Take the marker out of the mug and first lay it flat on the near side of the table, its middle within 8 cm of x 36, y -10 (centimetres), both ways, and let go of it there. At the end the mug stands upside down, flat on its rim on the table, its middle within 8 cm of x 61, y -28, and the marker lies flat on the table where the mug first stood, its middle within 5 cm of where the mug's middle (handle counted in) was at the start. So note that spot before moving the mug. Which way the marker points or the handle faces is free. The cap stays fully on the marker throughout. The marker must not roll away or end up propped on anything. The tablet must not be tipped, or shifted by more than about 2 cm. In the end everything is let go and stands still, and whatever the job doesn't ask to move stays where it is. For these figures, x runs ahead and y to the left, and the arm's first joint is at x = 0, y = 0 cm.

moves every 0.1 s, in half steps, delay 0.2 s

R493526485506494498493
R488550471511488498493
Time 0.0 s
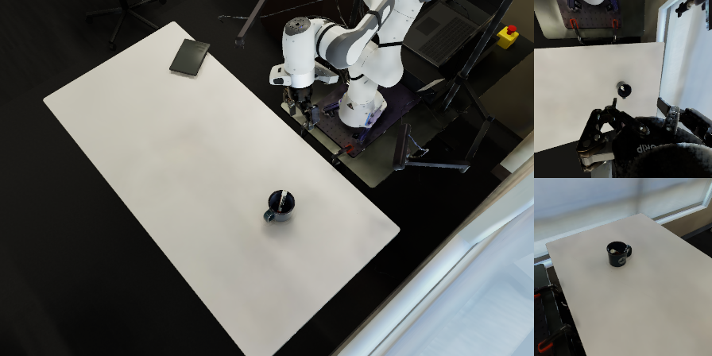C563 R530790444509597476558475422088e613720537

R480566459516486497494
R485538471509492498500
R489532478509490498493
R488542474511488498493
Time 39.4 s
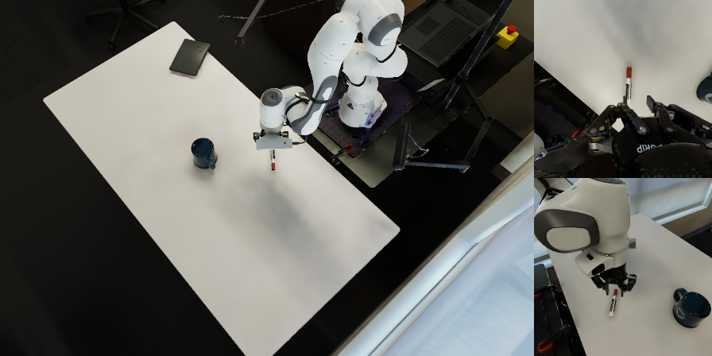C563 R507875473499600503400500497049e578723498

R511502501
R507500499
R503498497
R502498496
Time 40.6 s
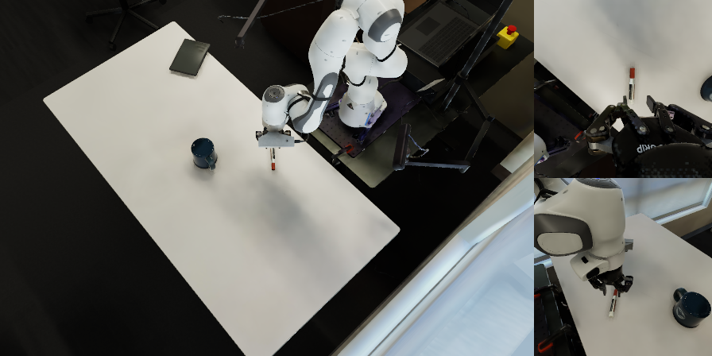C563 R509875473500600501400500498049e578722500

hold
R502528499500498500495
R502556499500498500495
R497576500
R495572494
R495552491497498500500
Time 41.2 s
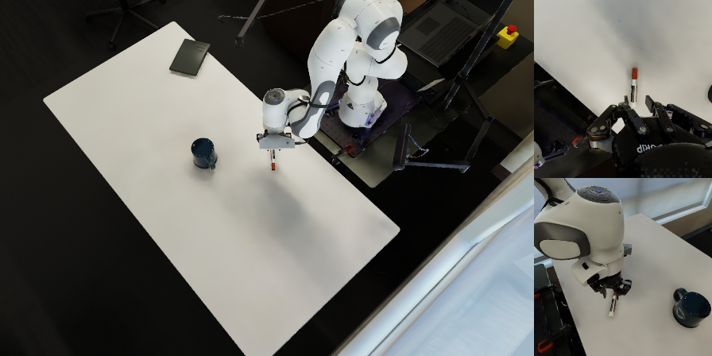C563 R510884474500600502400500497044e575726492

R494544500
R497534500498498501500
R499526498
R499516498
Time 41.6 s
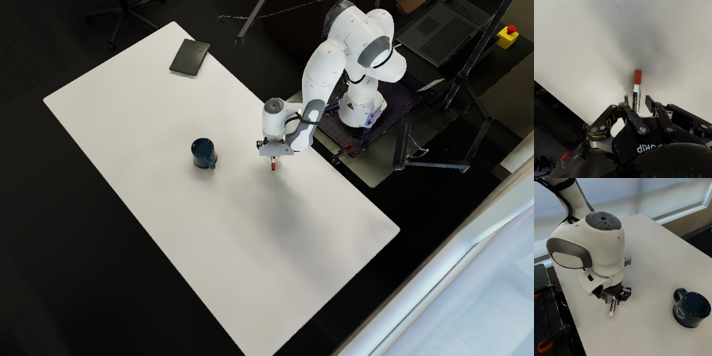C563 R509892473500600500400500496044e569732484

R496510501
R496506501500498500460
R498504501500498500460
R500502500500500500460
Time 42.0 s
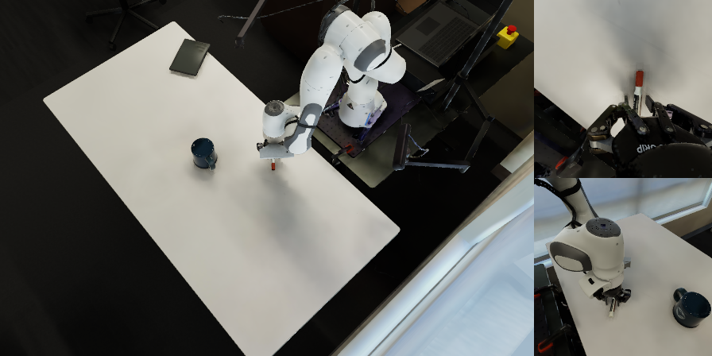C563 R509895473500600500400500495041e566734483

R498502501500500500469
R498502501500500500478
R498502501500500500483
R500502500500500500483
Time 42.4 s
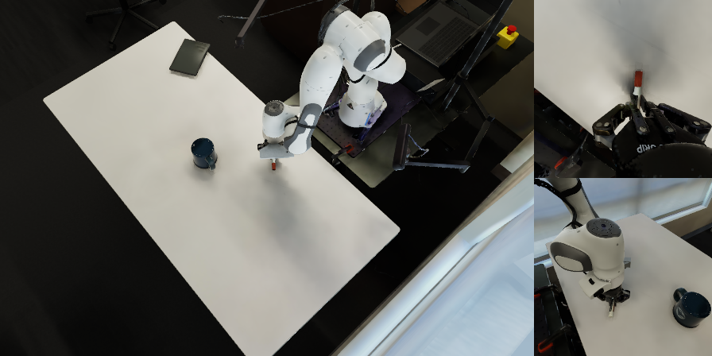C563 R509895473500600500400500495018e566734483

R500502500500500500483
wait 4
R499482498
R499462498
R502440490
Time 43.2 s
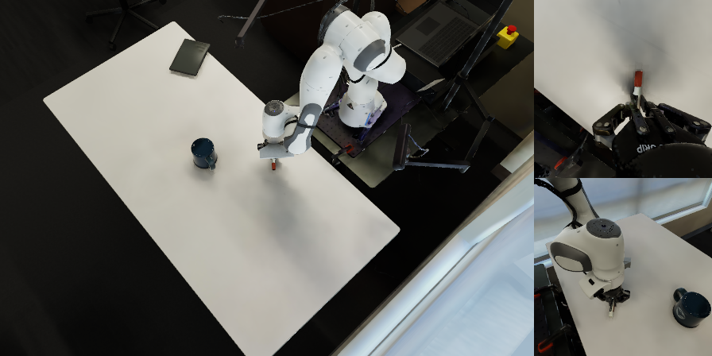C563 R509895473500600500400500495018e568733484

R507434486
R505462493
R503488500
R499504508
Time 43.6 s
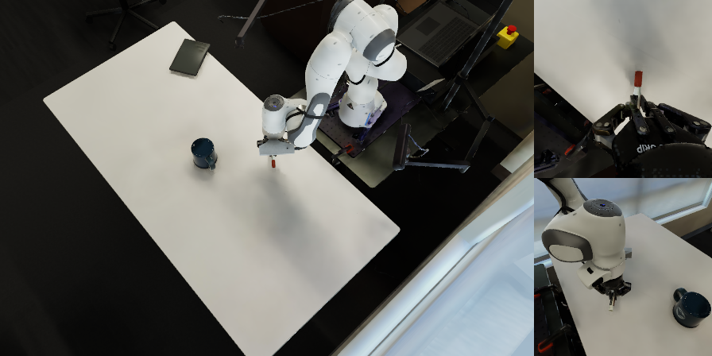C563 R509884470500600499400500495018e573728488

hold
hold
hold
hold
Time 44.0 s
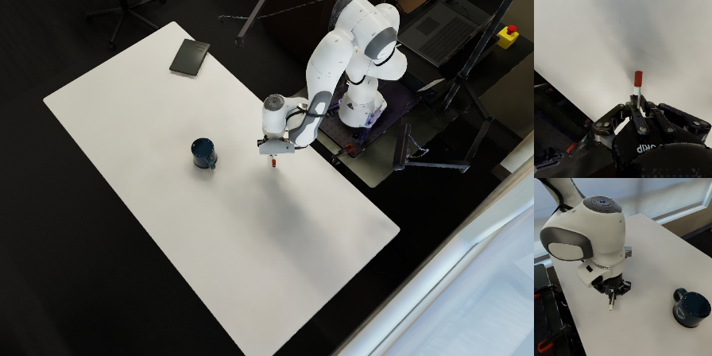C563 R509884471500600500400500495018e574728488

R503498470
R506498439
R508498421
R504502428
R502502435
R503500431
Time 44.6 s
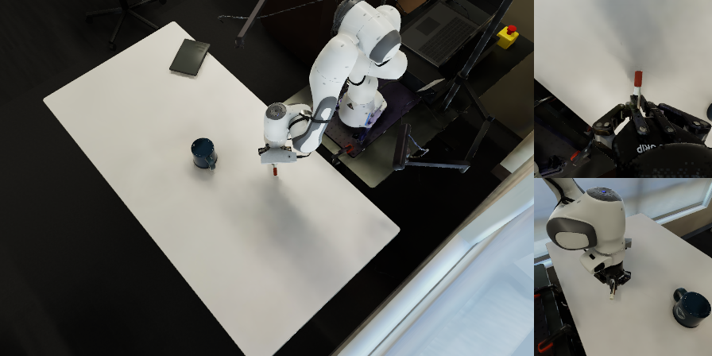C563 R511884457500600500400500495018e576729484

R505500429
R505500429
R505500432
R505502432
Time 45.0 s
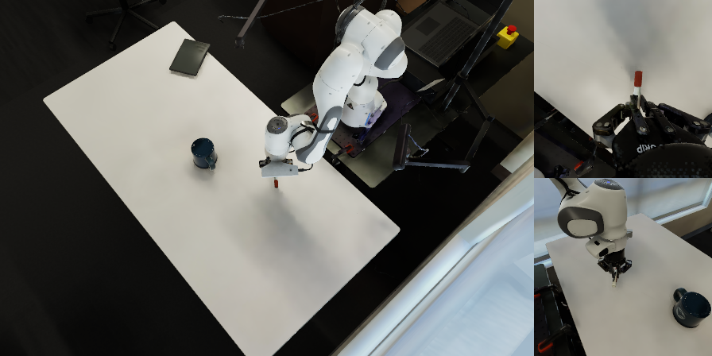C563 R511883443500600499400500495018e578731479

R503504431
R503506431
R505512432
R503518434
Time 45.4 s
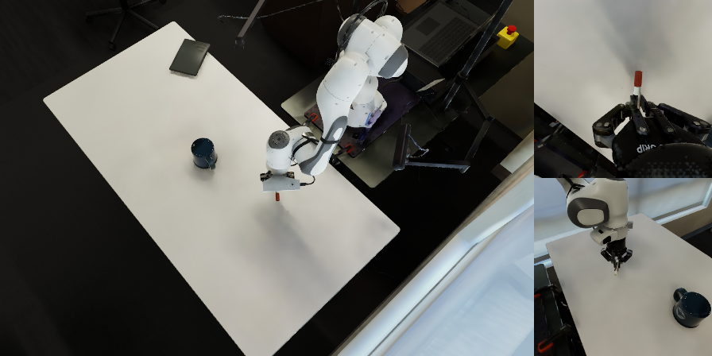C563 R513883428500600499400500495018e580735473

R503518442
R502524451
R504524462
R502524466
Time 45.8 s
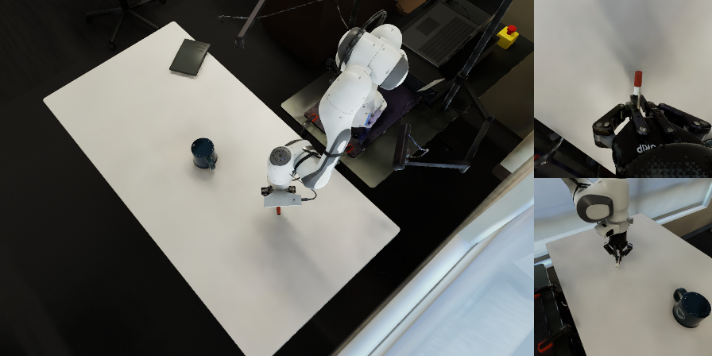C563 R513886416500600500400500495018e580740466

R502520472
R501510483
R501514492
R500516494
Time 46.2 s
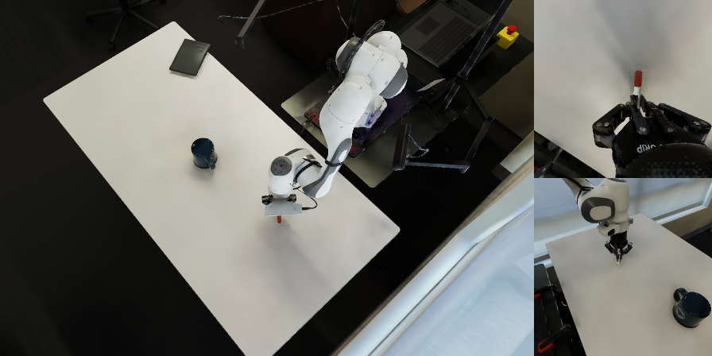C563 R514890411500600500400500495018e580744462

R499520493
R501518492
R501516492
R499516493
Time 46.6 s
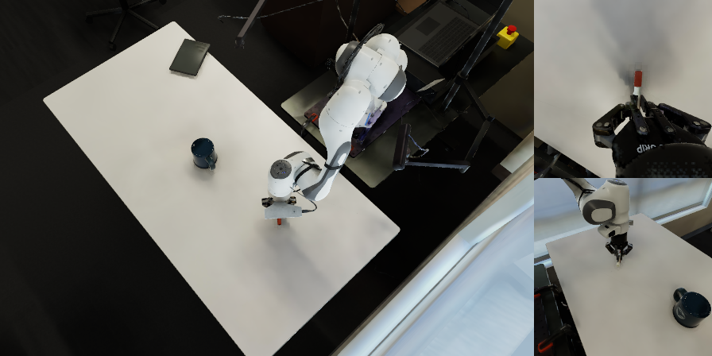C563 R514893410500600500400500495018e579746461

R499516493
R500510497
R500504497
hold
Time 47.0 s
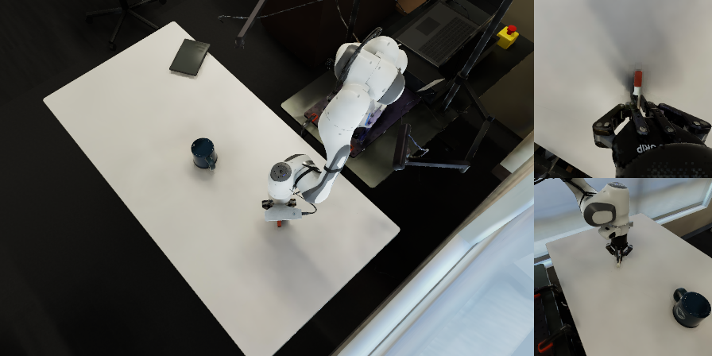C563 R514895409500600500400500495018e579748460

hold
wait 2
R500502500500500500526
R500502500500500500526
R500502500500500500526
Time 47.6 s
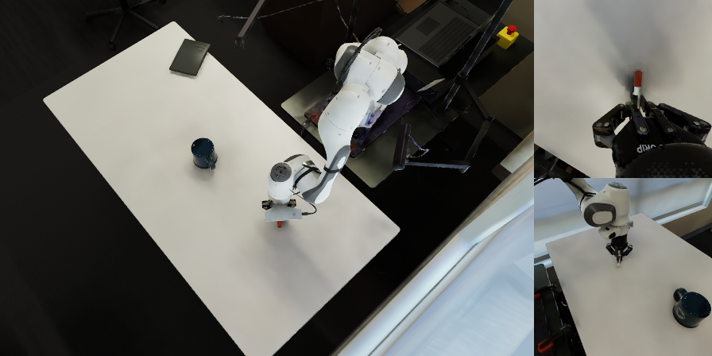C563 R514895409500600500400500495018e579748459

R500502500500500500518
R500502500500500500509
hold
hold
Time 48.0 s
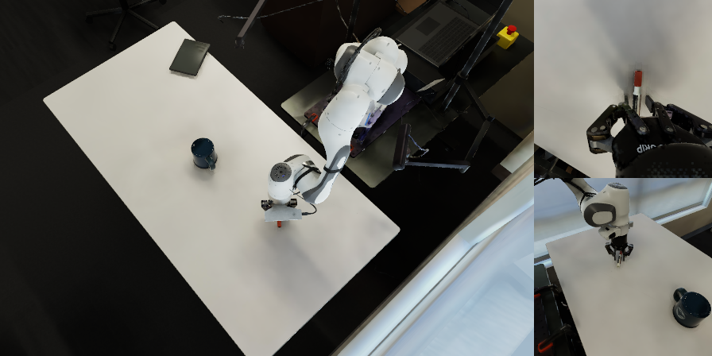C563 R514895409500600500400500495044e579747460

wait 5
R500470500500500500509
R500440500500500500509
R503398503502500499525
R505382506502500499517
R505382506503500500532
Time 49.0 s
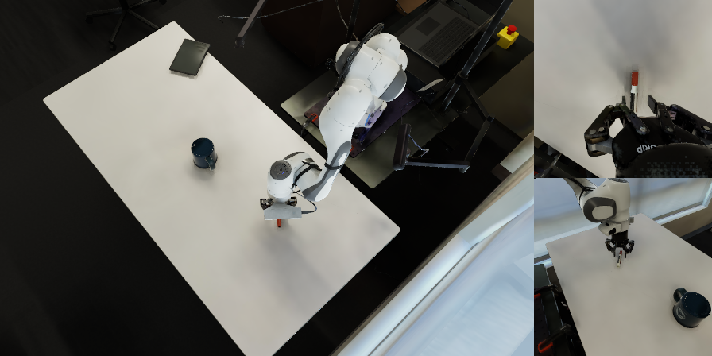C563 R513885408500600499400500495055e581742464

R505386509503500500523
R504436507503500500515
R504480507502502499506
R501514507
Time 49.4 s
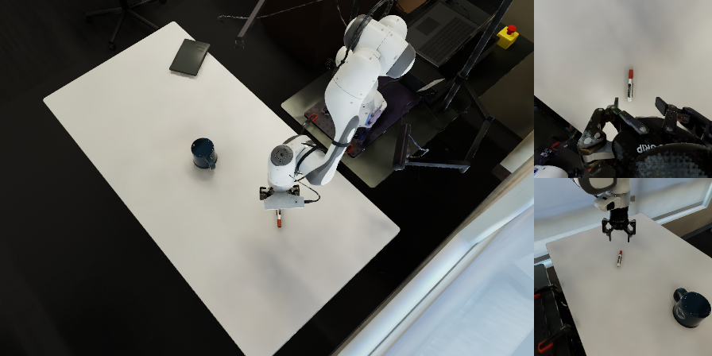C563 R514864408500600499400500494085e585733474

R500506500
R502496499
R501496502
R503498503
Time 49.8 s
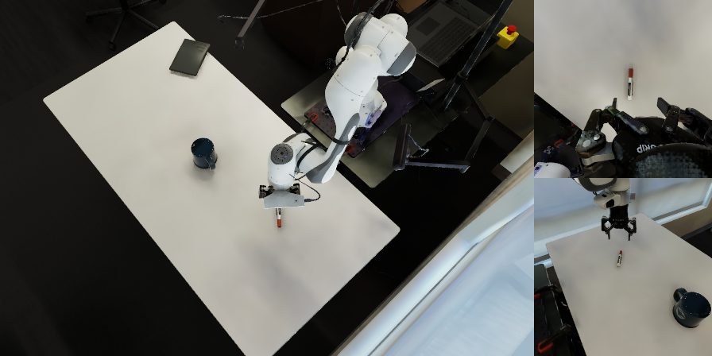C563 R514864408500600500400500495088e585732475

R503498503
R503498503
R503498503
R503498503
R503498503
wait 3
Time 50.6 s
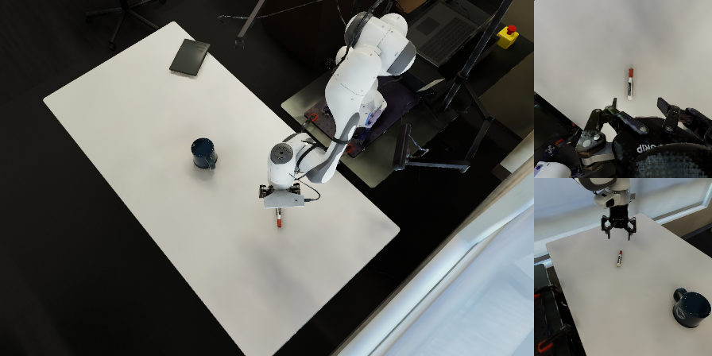C563 R514864408500600500400500495088e585732475

hold
hold
hold
hold
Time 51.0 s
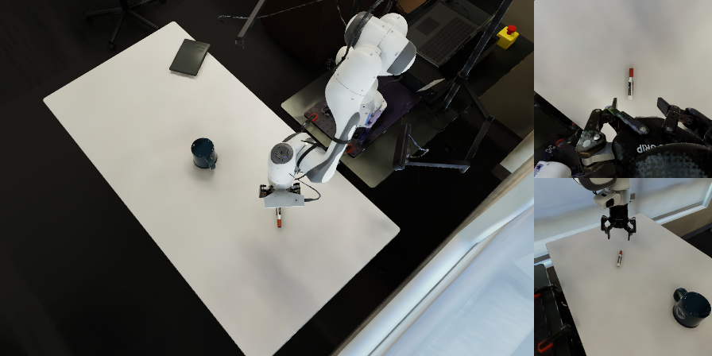C563 R514864408500600500400500495088e585732475

hold
hold
hold
hold
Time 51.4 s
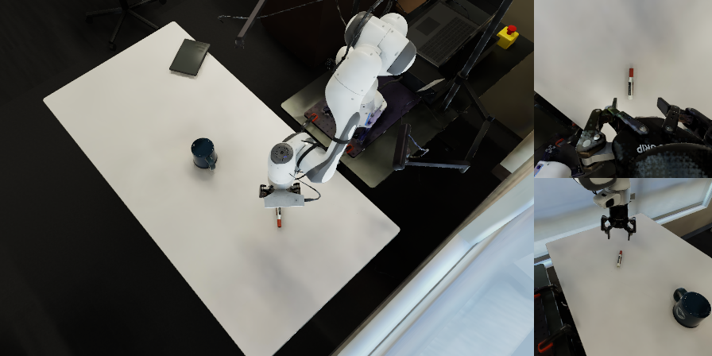C563 R514864409500600500400500495088e585732475

hold
hold
hold
hold
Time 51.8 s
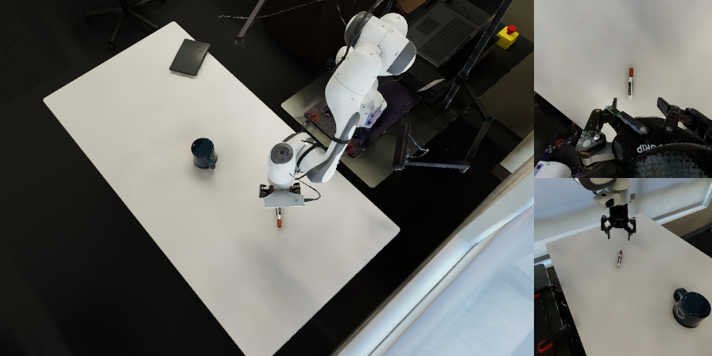C563 R514864409500600500400500495088e585732475

done
